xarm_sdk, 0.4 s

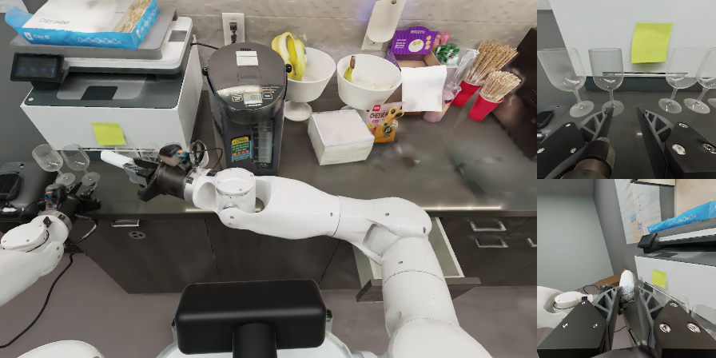R 437 262 250, 43 90 -9, 87 -44 -20, 13. L 524 464 53, 94 0 -35, 0 -100 0, 35. Camera -5 1 756, 61 -6 -79, -5 -100 4
right.set_servo_cartesian([436.9, 262.1, 250.0, -115.5, -77.4, -0.8])
right.set_gripper_position(129)
left.set_servo_cartesian([524.0, 464.5, 53.2, 179.5, -69.7, 0.2])
left.set_gripper_position(343)

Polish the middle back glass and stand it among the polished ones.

right.set_servo_cartesian([437.0, 262.0, 250.1, -115.5, -77.5, -0.9])
right.set_gripper_position(0)
left.set_servo_cartesian([531.6, 495.7, 54.9, 180.4, -70.1, 0.4])
left.set_gripper_position(349)
